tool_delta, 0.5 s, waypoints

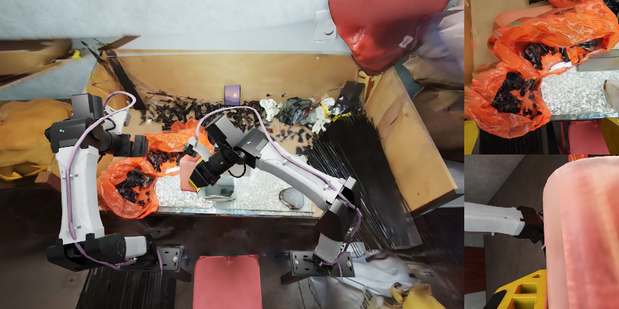R -121 648 300, -76 58 -29, 21 64 74, 2. L -327 621 406, 3 89 45, 100 -1 -5, 94. Camera 936, -1 85 52, 100 1 0

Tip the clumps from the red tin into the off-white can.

R480495496493545467498 L500500500
